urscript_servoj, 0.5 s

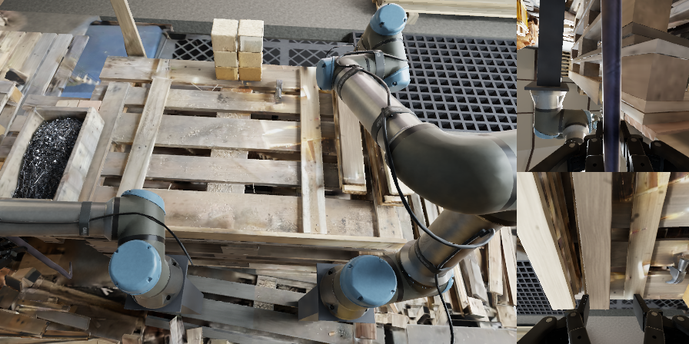R joints -77 -101 -100 -47 83 191, 657 -298 250, 38 -2 -93, 0 100 -2, 57. L joints 11 -158 -61 -140 80 -7, 90 745 -15, 37 -93 -4, 92 37 -12, 22. Camera -141 -6 988, 48 0 -88, 5 -100 2
servoj([-1.3451, -1.7564, -1.7520, -0.8117, 1.4495, 3.3405]) # right
rq_move(88) # right
servoj([0.1939, -2.7657, -1.0568, -2.4520, 1.4032, -0.1275]) # left
rq_move(190) # left

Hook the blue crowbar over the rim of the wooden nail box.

rq_move(87) # right
servoj([0.1588, -2.7885, -1.0385, -2.4556, 1.3938, -0.1275]) # left
rq_move(255) # left
